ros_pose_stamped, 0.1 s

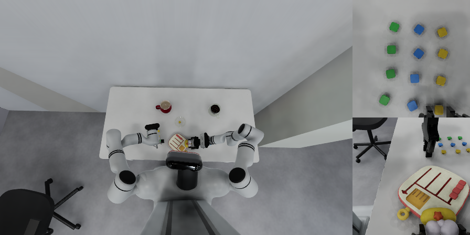R 235 -86 26, 3 70 -71, 100 -4 0, 52. L 247 153 17, 1 0 -100, 9 -100 0, 26. Camera 46 22 1264, 30 -1 -95, -3 -100 0
right_pose: {position: {x: 0.2348, y: -0.0862, z: 0.0258}, orientation: {x: -0.667, y: -0.641, z: -0.273, w: 0.265}}
right_gripper: {position: 0.0522}
left_pose: {position: {x: 0.2467, y: 0.1530, z: 0.0166}, orientation: {x: -0.999, y: -0.044, z: -0.003, w: 0.001}}
left_gripper: {position: 0.0263}

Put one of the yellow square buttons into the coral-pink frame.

right_pose: {position: {x: 0.2351, y: -0.0863, z: 0.0257}, orientation: {x: -0.666, y: -0.641, z: -0.273, w: 0.264}}
right_gripper: {position: 0.0464}
left_pose: {position: {x: 0.2465, y: 0.1529, z: 0.0156}, orientation: {x: -0.999, y: -0.044, z: -0.003, w: 0.001}}
left_gripper: {position: 0.0241}
